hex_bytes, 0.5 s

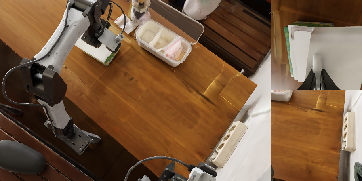R 150 653 -62, 31 71 63, 90 1 -44, 98. L -140 790 409, 2 100 8, -50 8 -86, 9. Camera 972, 0 97 25, 100 0 0

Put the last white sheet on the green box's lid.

80080080080080080000074C7D98158018097F3FFF
